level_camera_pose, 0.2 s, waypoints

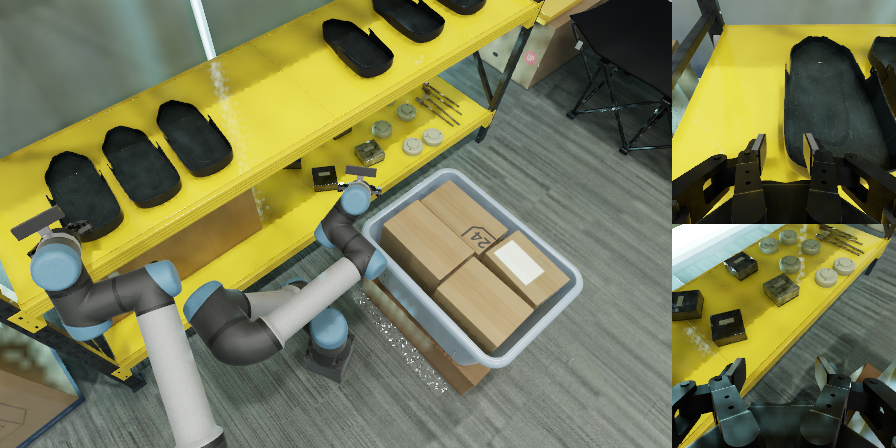R 82 1167 849, 11 72 68, 99 0 -15, 63. L -633 880 507, -49 63 61, 78 0 62, 35. Camera 1503, 0 86 52, 100 0 0
R520792462511572568599500485063 L342720377451563561578500562035

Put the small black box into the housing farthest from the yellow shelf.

L357719353454568557578500563035
